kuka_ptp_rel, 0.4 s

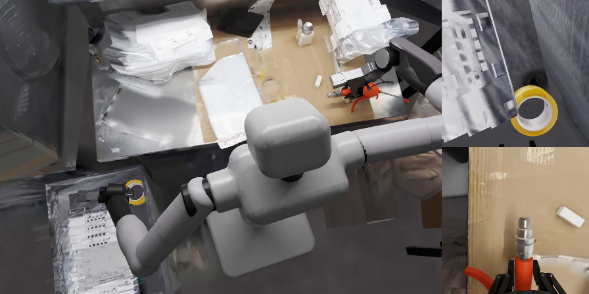R joints 50 101 -78 -111 16 8 59, 255 -397 69, 2 21 -98, 100 -9 0, 25. L joints 27 44 -5 -73 -119 29 46, 156 515 -195, 3 0 -100, 95 -31 3, 35. Camera -113 200 1357, 23 -7 -97, -30 -95 0

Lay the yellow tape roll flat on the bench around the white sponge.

R: PTP_REL {A1 -1.89, A2 -2.66, A3 -2.11, A4 2.15, A5 -1.03, A6 -0.54, A7 -3.78}
R: GRIP(0.0)
L: PTP_REL {A1 -8.42, A2 -3.05, A3 6.18, A4 12.19, A5 6.44, A6 1.08, A7 -7.24}
L: GRIP(35.8)
